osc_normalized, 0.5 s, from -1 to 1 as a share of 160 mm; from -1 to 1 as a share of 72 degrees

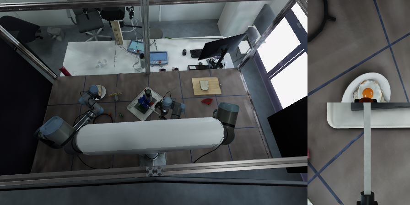R 328 -129 168, -9 9 -99, 74 -66 -13, 19. L 579 562 216, 26 31 -91, 38 84 39, 20. Camera -192 -6 1651, 42 -3 -91, -7 -100 0

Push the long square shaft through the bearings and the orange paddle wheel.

[0.001, 0.001, 0.002, 0.000, 0.000, 0.000, 1.00, 0.123, -0.852, -0.001, -0.213, -0.211, 0.020, 1.00]
